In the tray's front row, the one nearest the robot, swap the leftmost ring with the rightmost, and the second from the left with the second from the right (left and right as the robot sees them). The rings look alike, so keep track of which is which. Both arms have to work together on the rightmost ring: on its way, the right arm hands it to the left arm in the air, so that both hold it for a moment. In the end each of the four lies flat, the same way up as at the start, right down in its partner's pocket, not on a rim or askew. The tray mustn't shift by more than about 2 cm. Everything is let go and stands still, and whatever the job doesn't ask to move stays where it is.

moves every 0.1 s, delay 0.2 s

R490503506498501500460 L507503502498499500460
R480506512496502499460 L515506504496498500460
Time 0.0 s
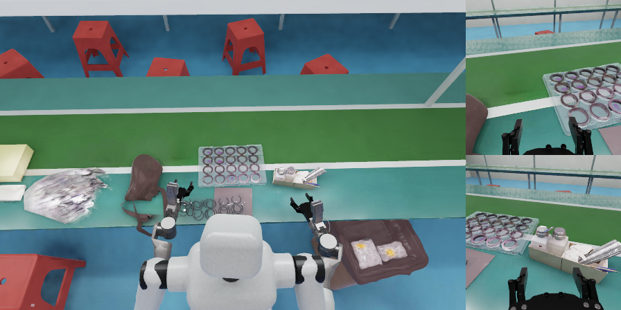C557 R584803390472526592596499529070e579782252 L445804410514527595599500485070e426793267

R464507521495502499460 L527508508494498500460
R456510526493503500477 L532510510493497500476
R451508528494503500489 L536510511493497500489
R451507529494504500500 L536511511493496500500
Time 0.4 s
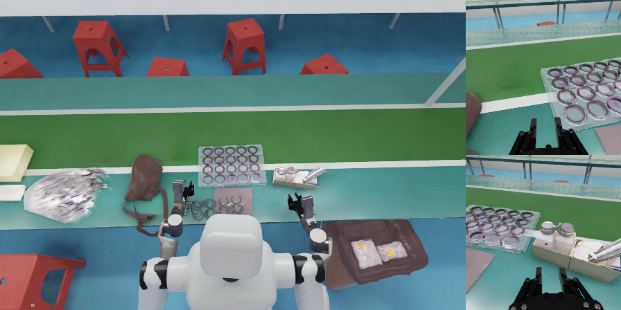C557 R573808396478536590597500524018e576786257 L452809412510536593599500490018e431795272

R451509529493503500500 L536511511493496499500
R451509530494503500500e486519540 L537512511492497499500
R452510530494504500500e484516542 L535512511492497500500e521504529
R451511530493503500500 L535512512493497500500e519502530
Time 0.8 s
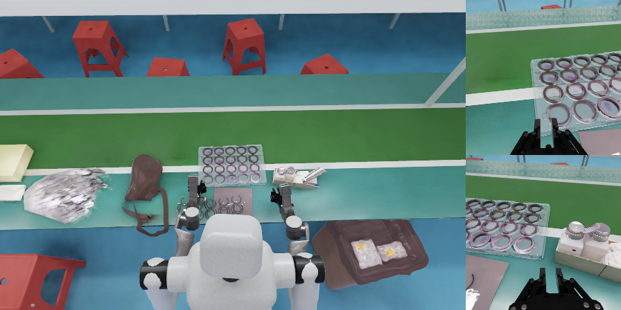C557 R554814407485547587599500517015e568793270 L466814416504547588600499496016e443799282

R452511531493503500500 L534513512493497501500
R453511531493503500500 L535515511492497500500
R453513530493503500500e474503546 L534516512492497500500e524496529
R454515530493504500500e476499546 L532517512492497500500e519495532
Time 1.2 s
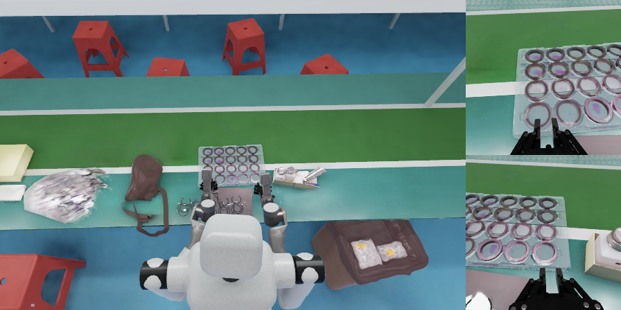C557 R536821418491557581599500511015e558798286 L478821421498557582600500502016e453799293

R467514524494502499500 L522514511494498501500
R477511518496501500500 L515512509496498500500
R491506510 L506507505
R497501503e503500506 L503500502
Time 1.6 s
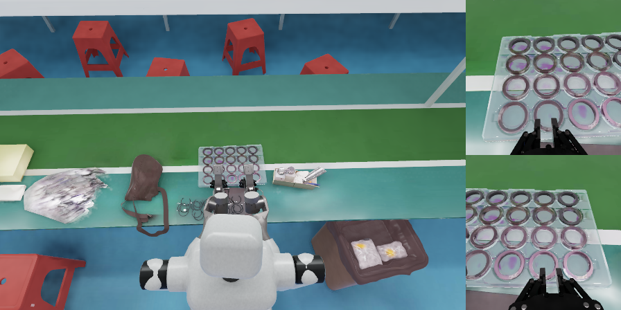C557 R522827427495564576600500507015e550798299 L487827425495564577600500507016e459797301

Re507501503 L501498501
L502499500
hold
hold
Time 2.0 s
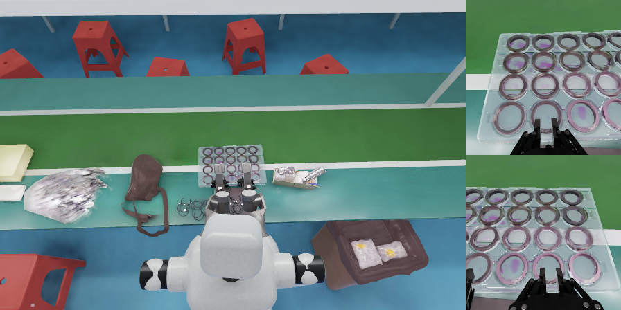C557 R521828427495565576600500507015e549797302 L487828425494564576600500507016e460797303

hold
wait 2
R499508508 L499507509
R498516515500501500500 L499515517500501500500
R499517512 L497516513e485499518
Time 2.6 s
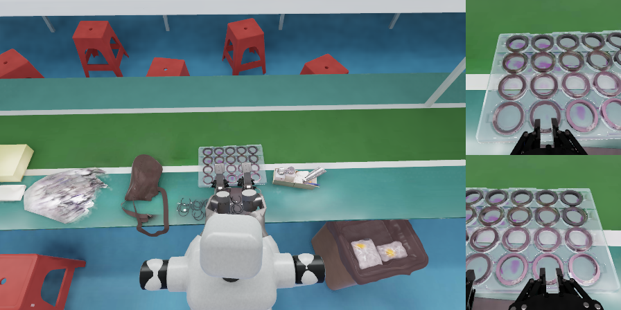C557 R521828429495564577600500507015e550797303 L488828427495564577600500507016e459797304

R499512506e514500511 L496513507e482500514
R495506502e516501509 L501506504
R493503501 L507502502
R492501500 L506500501
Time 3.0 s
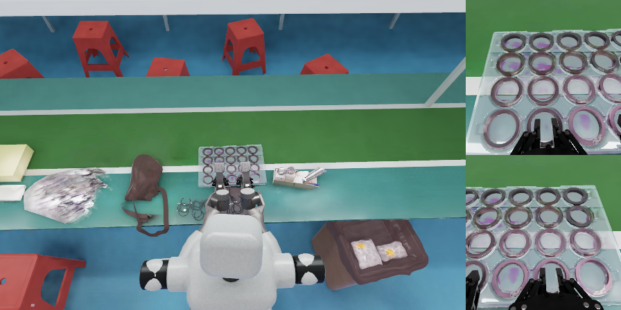C557 R520834432496565576600501505015e551797307 L488833430495564576600500506016e455796309

R497500499 L502500501e487499510
R503495498e516501504 L497495499e480500510
R506491497e521501504 L492490498
R519491497 L481490495
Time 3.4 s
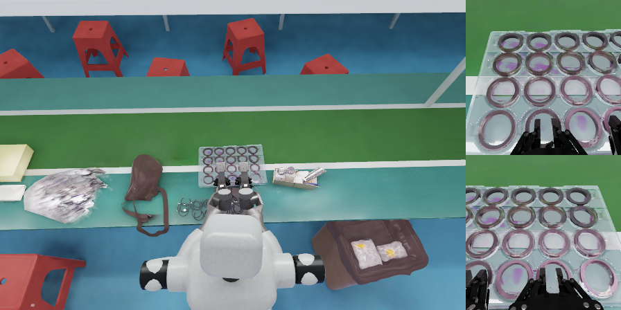C557 R518833431495565576600502505015e554797308 L490833430495565576600499506016e453796311

R526494496 L474495493
R526500494 L474500493e473502496
R520503494e521500495 L480502495e474500499
R516504495e521500497 L482501497
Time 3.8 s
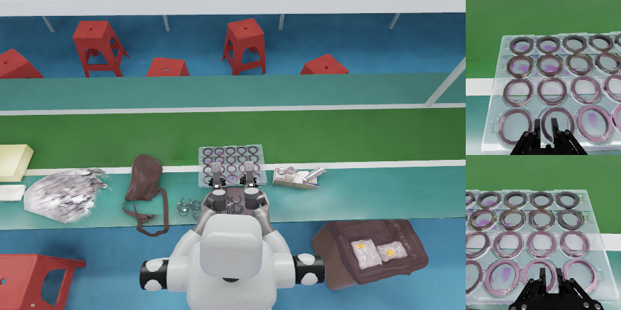C557 R527830431495564577600500506015e562797308 L482830427496565576600499506016e446797310

R513503498 L488500498
R505505500 L494504500
R501507502 L497506502
R500508503 L497507504e492497508
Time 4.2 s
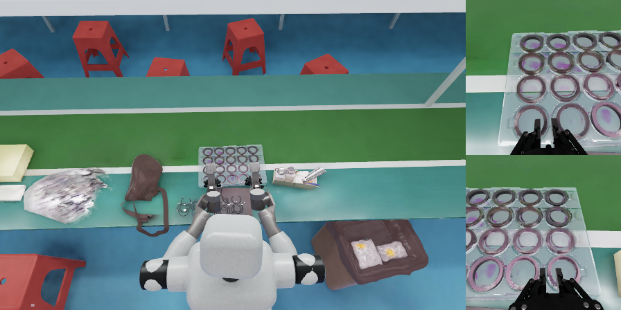C557 R531831430495564577600500506015e567797307 L478830427496564577600500506016e440797310

R500506505 L497506506e491496510
R500506505 L497505507
R500506504e507498506 L498505505
R499504503e507498506 L499504503
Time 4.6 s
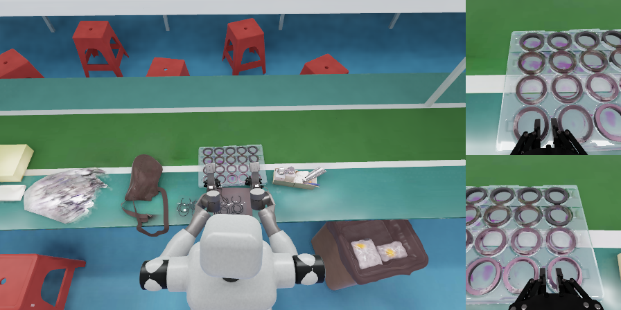C557 R531833432495564576600500506015e568797309 L477833429495564577600500506016e438796311

R501502503 L499502502
R500501502500500500485 L500501501500500500484
R499501500500500500485 L501500501500500500484e495498505
R499501499500500500494 L500500501500500500493e495498505
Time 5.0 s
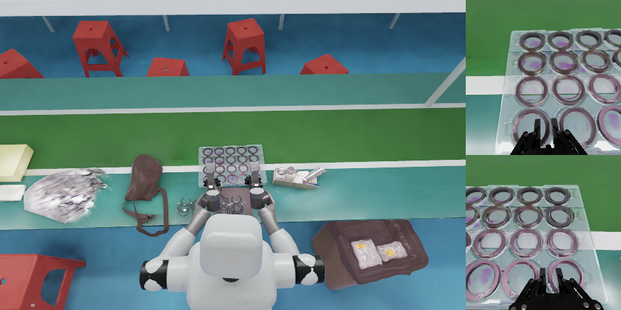C557 R531834433495564576600500506007e569797310 L477834430495564576600500506007e438796313

R499501499500500500494 L498500501500500501494
R500501499500500500494 L498501500500500501494
hold
hold
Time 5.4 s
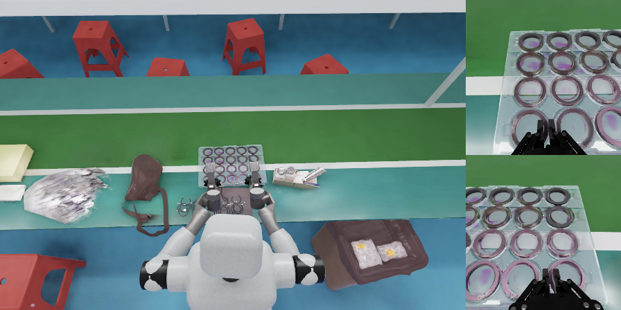C557 R531834433495564577600500506007e569797310 L477834430495564576600500506007e437795314

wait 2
R500498500 L500497500
R500495500 L500494500
R500488500 L500488501
R500484501 L500483501
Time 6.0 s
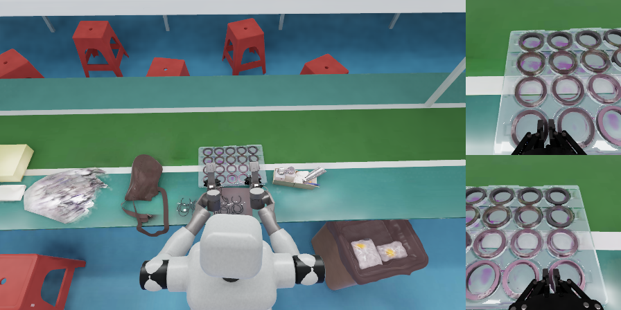C557 R531834433495564576600500506007e570797310 L477833430495565576600501506007e437795314

R505478488500491500494 L512480501500504499494
R510474475501482500494 L525480501500509498494
R527476466501477499494 L545482500501515497494e498494515
R534479462500474499494 L560486499500519497494e501492520
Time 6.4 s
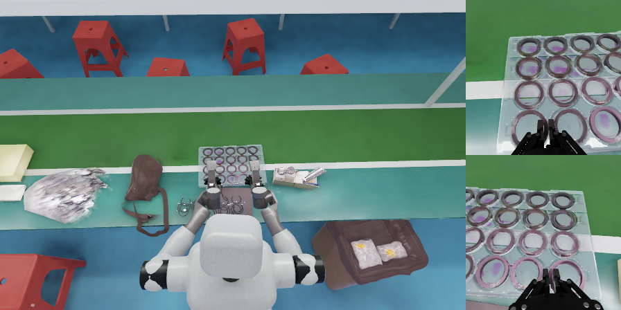C557 R532825427484564575598501519007e580793307 L482827430500565576600500500007e437794316

R544481463501474497494 L564491499500520498494
R544483463501474497494 L564493499500519498494
R537490472500480497494 L564497498500520499494
R529495481500487497494 L564497499500520498494
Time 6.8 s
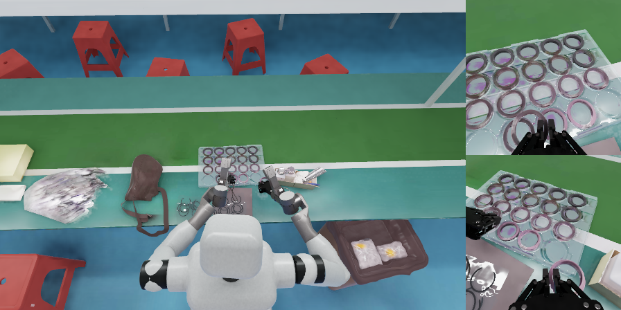C557 R544817411455563563582502557007e609780300 L507824429524565572596495472007e439791324

R515499490500494499494 L563501499500519498494
R508501498 L563503500500519499494
L546507500500515500494
L529509502501510500494
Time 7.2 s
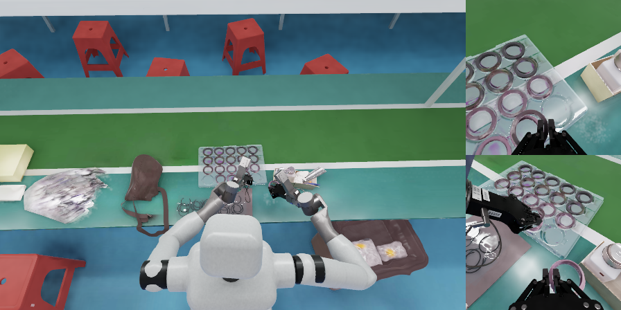C557 R552816407450564558575500566007e621768296 L535825428547565560583491445007e444785333

L512507502500505500494
L504502500e500495506
L502498501
hold
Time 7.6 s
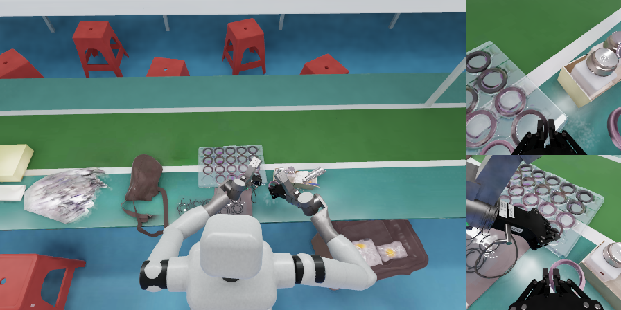C557 R552816407449564558575500566007e621768296 L542827429552564556578491438007e447781338

hold
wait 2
L501502501
L502505501
L502507500
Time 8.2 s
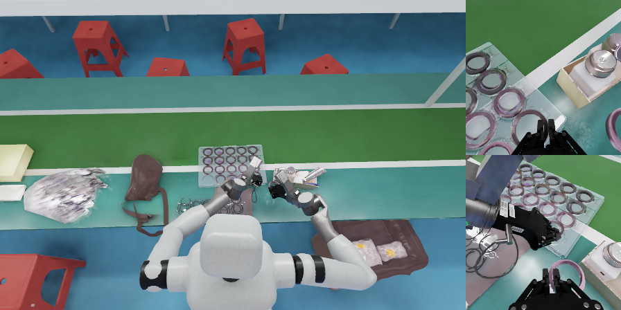C557 R552816407449564558575500566007e621768296 L542827429552564556578491438007e447781339

L502506499
L501506499
L502507498
L502507498
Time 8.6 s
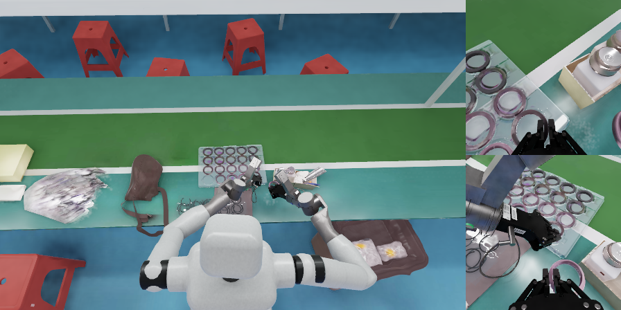C557 R552816407449564558575500566007e621768296 L542830430552564556578491438007e447781339

L501508498e497496505
L501507498e497495506
L500504501
hold
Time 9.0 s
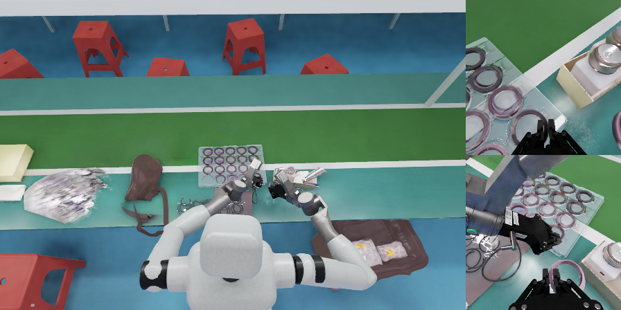C557 R552816407449564558575500566007e621768296 L543832429552564556578491438007e447780340

hold
hold
hold
hold
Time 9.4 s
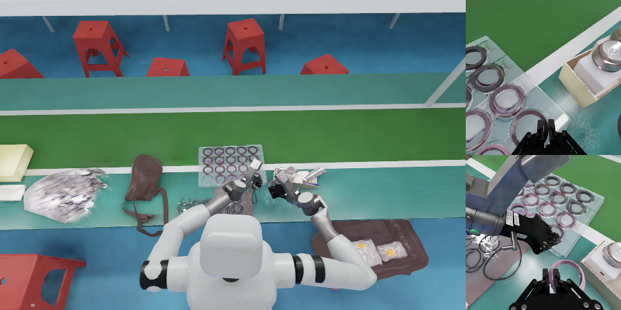C557 R552816407449564558575500566007e621768296 L543832430552564556578491438007e447779341

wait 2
L500500500500499500514
L500500500501499500509
L501499499500500499505
L500499499
L492488499503506500500
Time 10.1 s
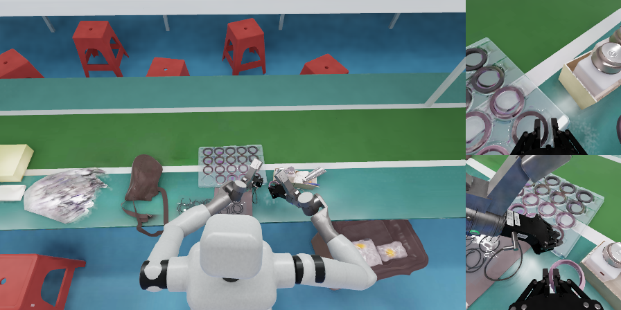C557 R552816407449564558575500566007e621768296 L543832430552564557578491438016e446779341

L484477499506512500500
R491501501501497499494 L469473502508515501500e450482512
R483502503502493499494 L462474500509518501500e444477510
R466504507503487499494 L455477501511519502500
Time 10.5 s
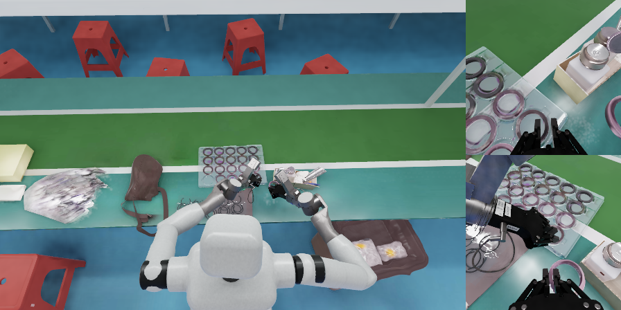C557 R551816407449564558574499567007e620768298 L538825428561560551567494426015e436776342

R455505511505483498494 L454480500510519501500
R449503512506481499494 L453484499510519501500
R449503513506480498494 L451486500510518501500
R449503513505481498494 L451488499509518501500
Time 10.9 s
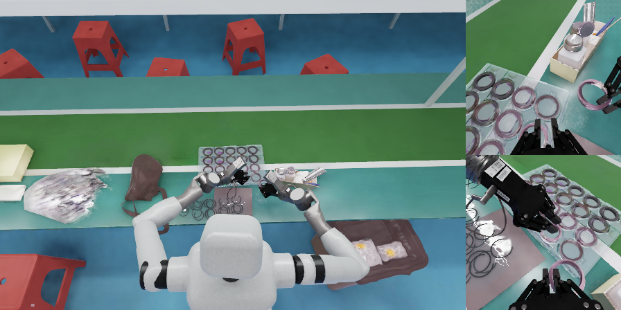C557 R535818409438562548557493582007e616772308 L521816426575554539542507410015e416766343

R448502513505481498494 L451488501510518501500
R448502511506481498494 L460492503508513501500
R448501510506481498494 L471496503505509501500
R459501507504485499494 L486499501502505501500
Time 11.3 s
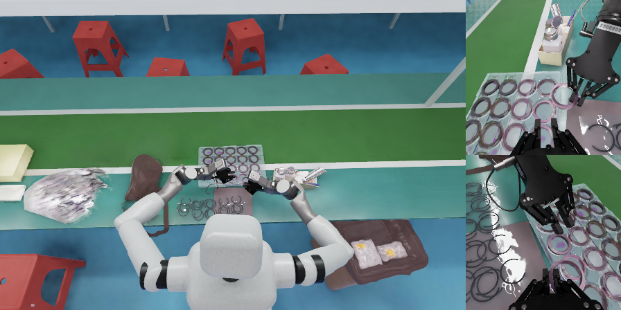C557 R514820413428561534531484594007e606775322 L504811425583550525518519403015e405759341

R470499506503490499494e478504519 L494500503e500503498
R486500503502495499494e487504508 Le500504497
R493499500
hold
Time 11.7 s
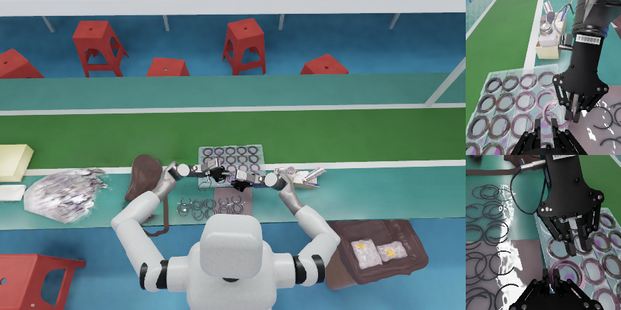C557 R501820415424561524514480597007e598777331 L500811425583551522513520403015e404758341

hold
hold
L507506503
L513511506
L513514505
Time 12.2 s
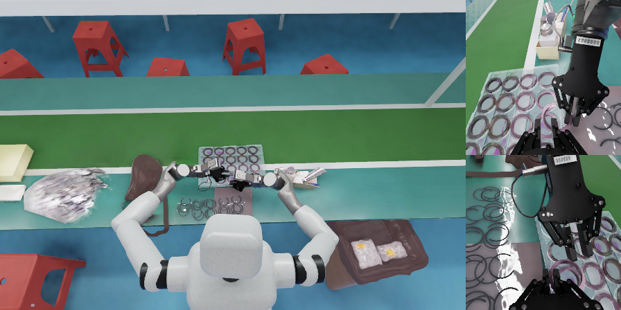C557 R502820415425561524515479597007e597777332 L501811425583551522513520403015e405759341

L510514504
L507511503
L505508502
L502505502
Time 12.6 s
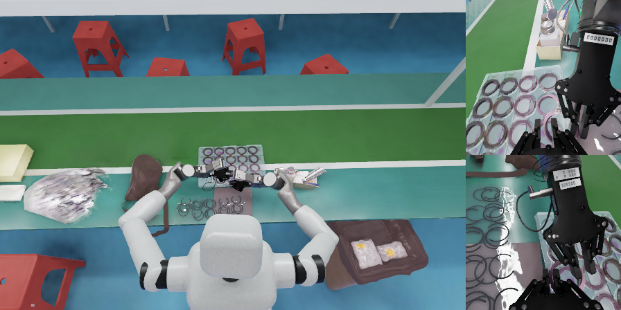C557 R501820415425561524515479597007e597777332 L506816427583551522513520403015e410761344

L500503501
L499501500501500500485
L500501500501500500485
L499501500500500500494
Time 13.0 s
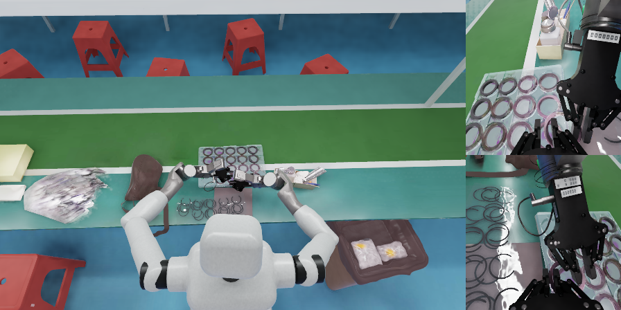C557 R501820415425561524515479597007e597777332 L507817428583551522513521403007e411761344

L499501500500500500494
L499501500500500500494
hold
R500499500500500500514
R500499500500500500509
R501498500500500500506
R502497500
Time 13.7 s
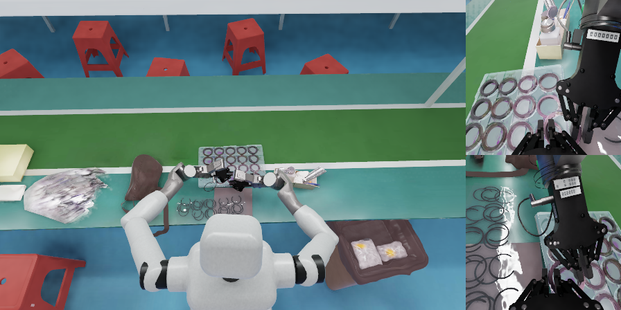C557 R501820415425561524515479597016e597777332 L506817427583551522513521403007e411762344

R505491498 L497499501500497500494
R507486496 L494499501500494500494
R512489499499509501500 L484500501498484499494
R516494501497517502500 L476500501497476498494
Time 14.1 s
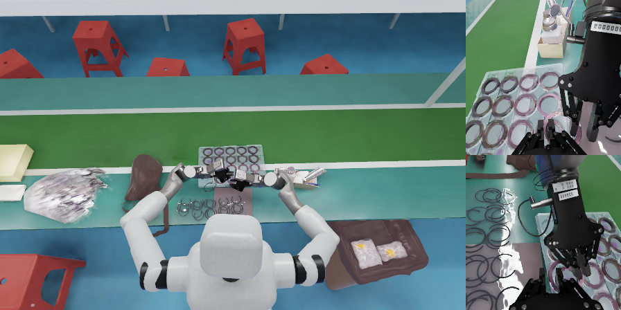C557 R503817414424561524515479597016e599777330 L505818428582551526517521404006e408762341

R520500501496523502500 L472501497497474498494
R523502503495527502500 L473501497498474498494
R522505503495528503500 L474502497498475498494
R519507506495528503500 L474503497497475498494
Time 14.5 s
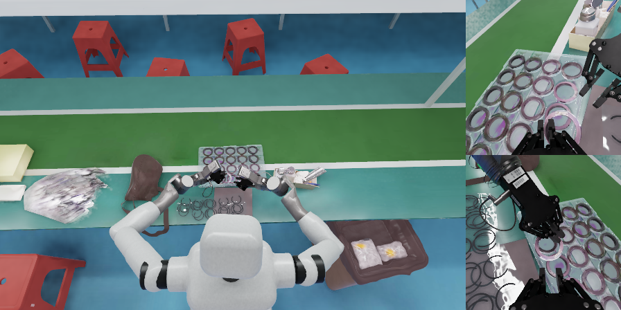C557 R511816417435561545547485587016e600781322 L493818430567550554554517418006e400765332

R516510506495528503500 L474503498497474498494
R515510507495528504500 L475503499498474498494e505523478
R512513507495527505500 L475504499498474498494e511526480
R511515509495528504500 L477506498497474497494
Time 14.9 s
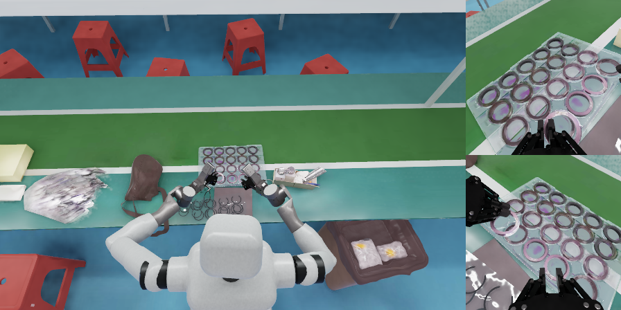C557 R521819422458563565580491560016e590790312 L480820430542551575582515445006e399772323

R509519509494528504500e434519486 L477509499497474497494
R506520508495528504500 L478510499497474497494
R502517505496522504500 L487511499498480498494
R497513502496515504500 L494512500498487498494
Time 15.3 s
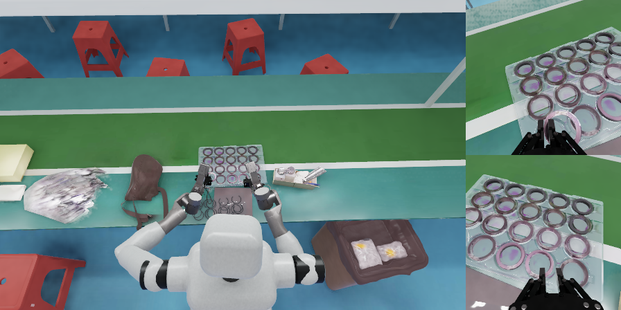C557 R527826427486566574597497522016e570797306 L468823430511553584598510481006e405781318

R500507502498508501500e489499503 L498507500499494499494
R498502501e503500503
R501499501
hold
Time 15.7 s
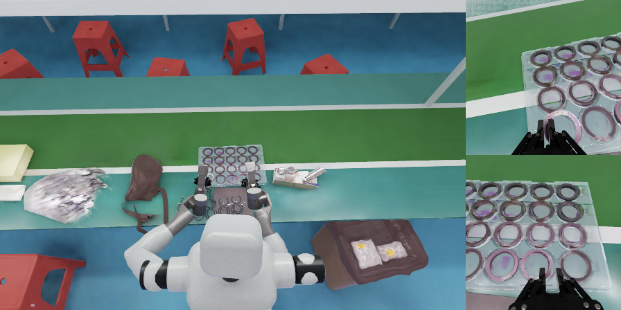C557 R526830427493568573600500509016e558798305 L467826430502554584599509492006e411785317

hold
hold
hold
hold
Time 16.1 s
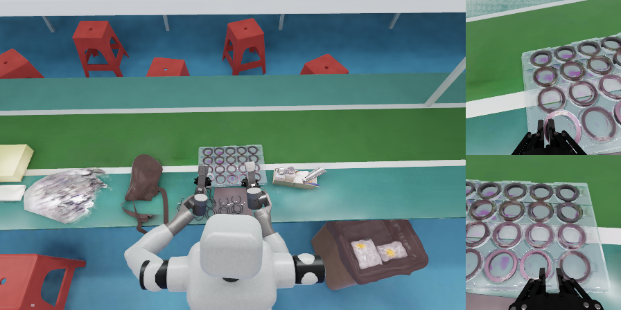C557 R526829427494568573600500509016e558798305 L467826430502554584599509492006e411785317

L500505500
L499510499
L500510498
L501508498
L501506499
L501508499
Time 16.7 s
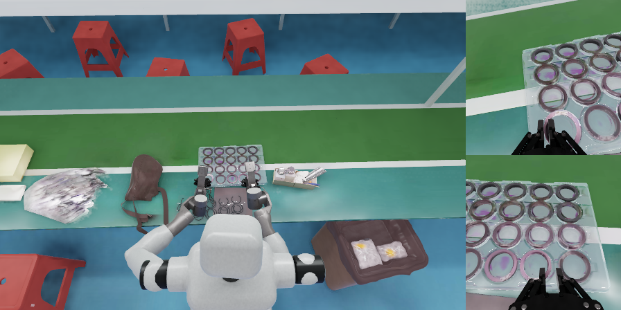C557 R526829427494568573600500509016e558798305 L466829430501554584599509493006e411785317

L501508499
L501507499
L501506499
L500504499
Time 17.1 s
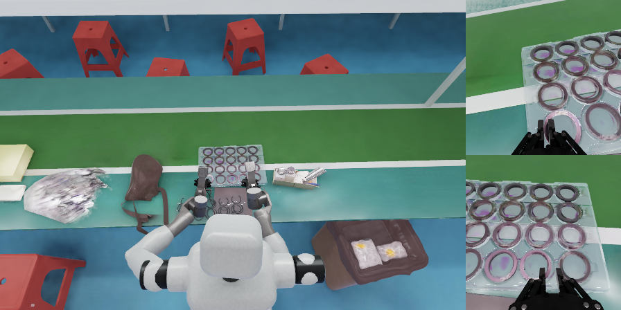C557 R526829427494568573600500509016e558798305 L466831430501554584599509493006e412786317

L499503499
L499502500
hold
hold
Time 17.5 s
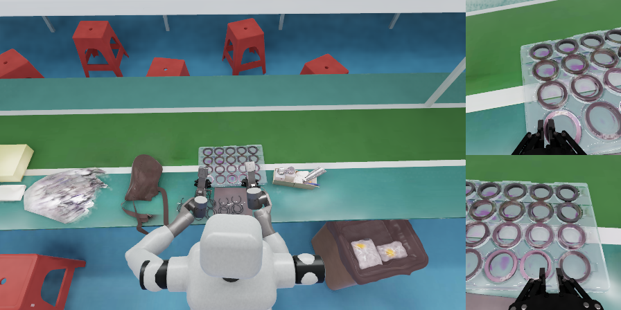C557 R526829427494568573600500509016e558798305 L466832430502554584599509492006e412786316

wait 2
L500500500500500500514
L500500500500500500509
L500499500500500500506
hold
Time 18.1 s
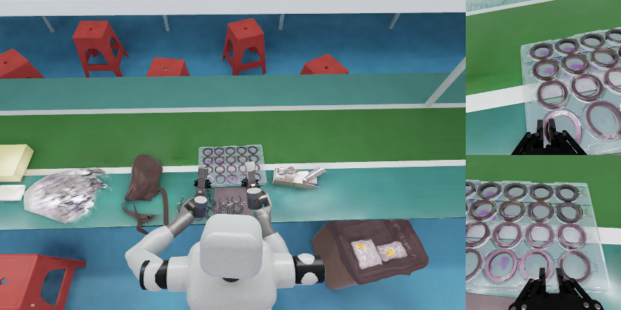C557 R526829427494568573600500509016e558798305 L466832430502554584599509492015e412786316

L510493496496497498500
L519488493493495497500
L536486491492495495500
L542489490491494494500
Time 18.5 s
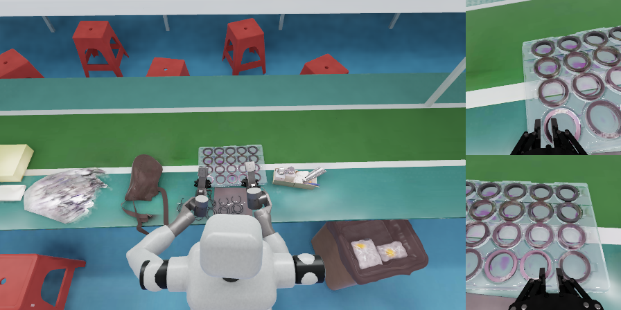C557 R526829427494568573600500509016e558798305 L469831428499559581600507496015e416787318

L537494492492496494500
L524498496495497496500
L510500499498498498500e517505498
L505499500e509504497
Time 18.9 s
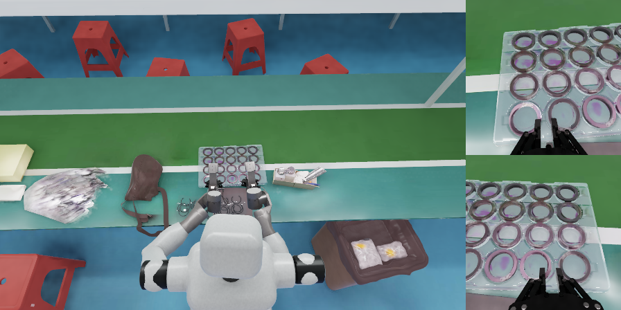C557 R526829427494568573600500509016e558798305 L481829425498567574600501503015e427790320

hold
hold
hold
hold
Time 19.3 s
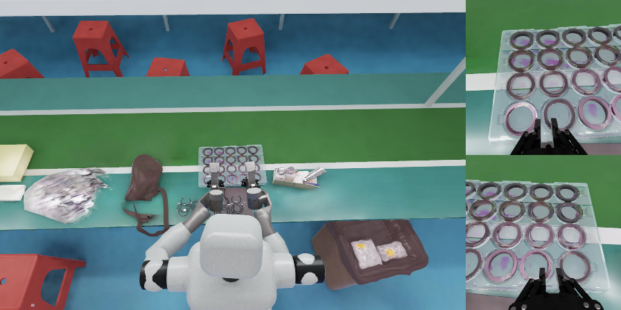C557 R526829427494568573600500509016e558798306 L483829425498568574600500503015e430791320

R499504504 L502505504
R499507508 L502509507
R498509507 L501509508
R498507505e511499509 L501505506
R498506504e514498509 L501503505
R502505506 L501503506
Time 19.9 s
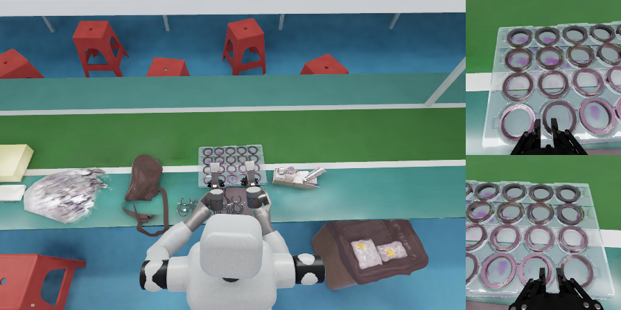C557 R525832429493568573600501509016e559797308 L483833427498568573600500503015e431791321

R501505506 L500504506
R500505504 L500503506
R500503503 L500501504
R499502502e510498506 L501499503
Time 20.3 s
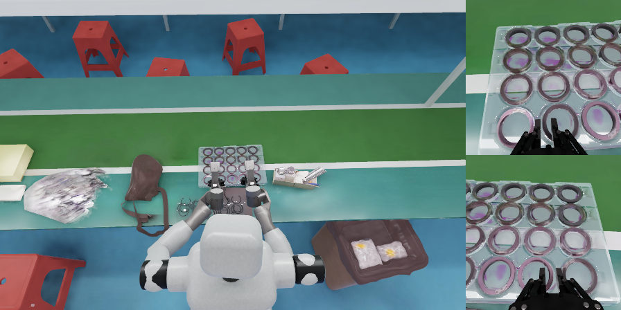C557 R525834432494568573600500509016e562797311 L483834429498568573600500503015e431791322

R500501501500500501484e513498506 L500499502500500500485
R504501501500499499484 L499499502500500500485
R501501500500499500494 L500499501500500500493
R500500500500500500494 L500499501500500500493
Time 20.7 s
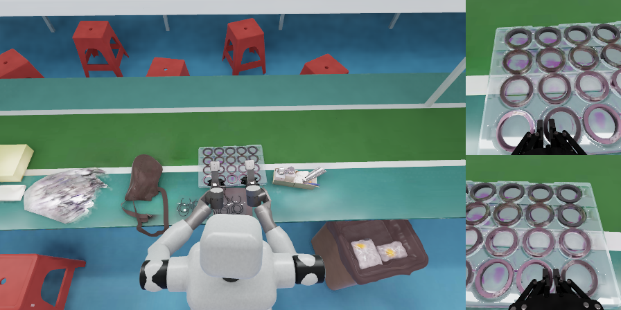C557 R526834432493568573600500509007e565796312 L483835430498568573600500503008e432790323

R499501500500500500494 L500499501500500500493
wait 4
R500497500 L500496501
R500494500 L500493501
R500488500 L500488500
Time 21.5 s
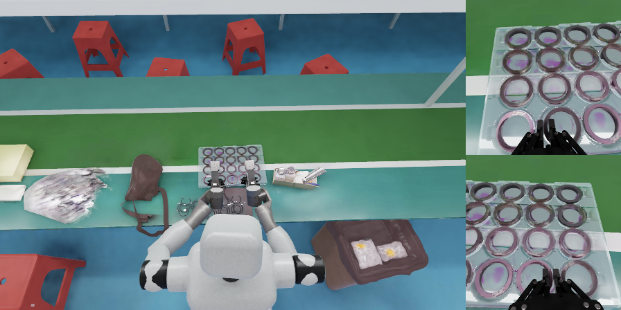C557 R526834432493568573600500509007e565796313 L483834430498568573600500503008e432790323

R500484501 L501484500
R511478502500497500494e520496507 L511483501501502501493
R523474503500493499494e536493508 L521484502501505502493
R542473507502491496494 L540488502500508503493
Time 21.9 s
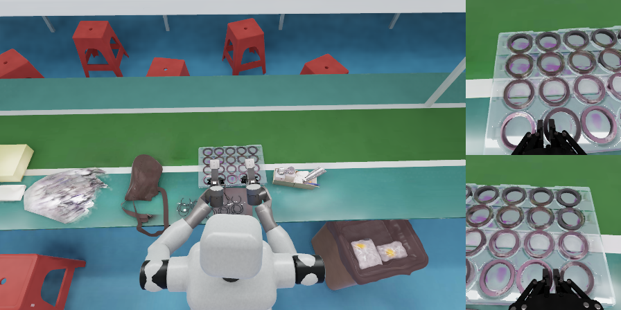C557 R525829431490569571599502512007e569795314 L483829430498568573600501502008e433790325

R547477506502491497494 L551491504500510503493
R543484505502494497494 L557496503501511504493
R531489504501496498494 L555501504501510504493
R514494501 L543506502500508503493
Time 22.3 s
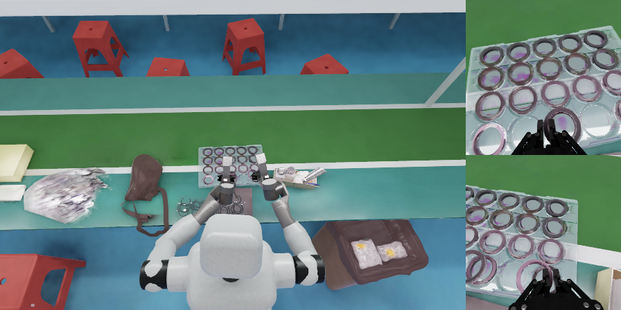C557 R542820434484568571597497524007e584791316 L502825432504568573599505489008e441787330

R507496501e512494502 L527508502501506503493
Re508495502 L511506501501503502493
R502499501 L503502500
hold
